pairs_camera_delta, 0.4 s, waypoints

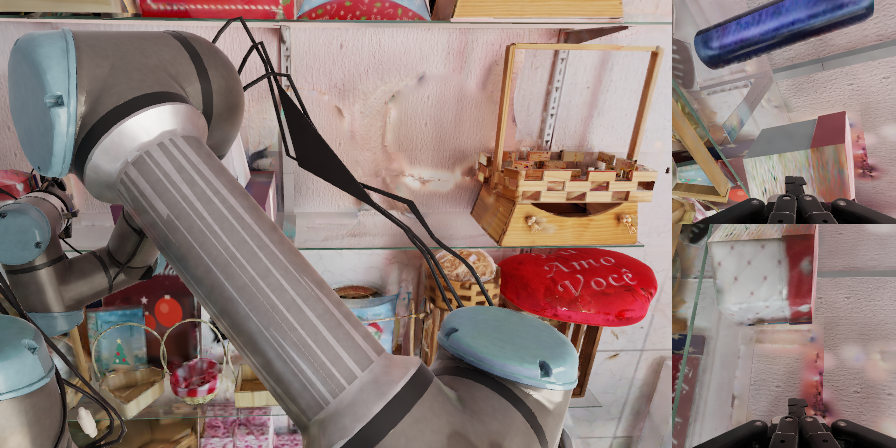R -517 -50 903, -31 -21 93, -6 -97 -24, 0. L -781 -16 873, 41 5 91, 34 -94 -10, 1. Camera 421, 1 -93 -38

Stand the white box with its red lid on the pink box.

R: position x=-27 y=+15 z=+13 rotation rx=+0.8 ry=+0.4 rz=-0.2 grip=+1 | L: position x=-29 y=+4 z=+16 rotation rx=+2.2 ry=-1.2 rz=-12.1 grip=-1
